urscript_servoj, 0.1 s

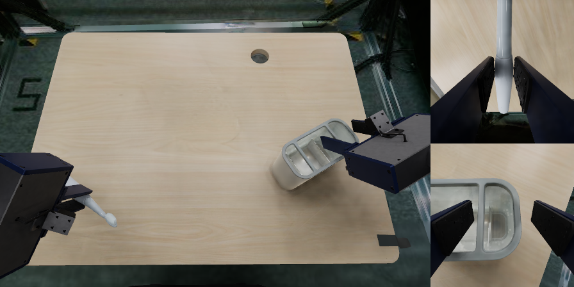R joints -80 64 93 -108 42 83 -19, 524 -317 103, 54 28 -80, 46 -89 0, 68. L joints -90 -120 129 -120 33 114 99, 402 175 116, 35 -12 -93, -82 44 -36, 22. Camera 314 -59 579, 38 -1 -93, -1 -100 1
servoj([-1.3886, 1.1146, 1.6184, -1.8921, 0.7284, 1.4454, -0.3310]) # right
rq_move(52) # right
servoj([-1.5707, -2.0972, 2.2530, -2.0965, 0.5795, 1.9821, 1.7314]) # left
rq_move(191) # left

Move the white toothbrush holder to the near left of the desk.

rq_move(70) # right
servoj([-1.5672, -2.1013, 2.2601, -2.0931, 0.5784, 1.9821, 1.7306]) # left
rq_move(255) # left
